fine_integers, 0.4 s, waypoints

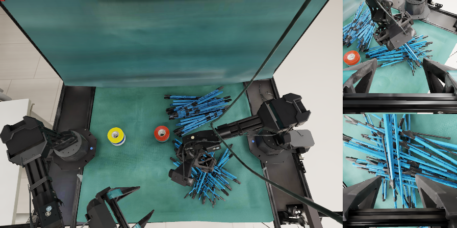R -123 -104 145, -17 -29 -94, 46 82 -33, 46. L -259 96 365, 49 -76 -43, -84 -54 1, 70. Camera -287 19 980, 43 -2 -90, -4 -100 0
-12287,-10448,14454,-7684,-29128,4980,4598,-25861,9574,36487,20215,-10893,12607,6969

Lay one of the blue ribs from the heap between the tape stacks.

-14012,-10220,14663,-7055,-29241,5206,4547,-25843,9557,36487,20237,-10879,12605,7020
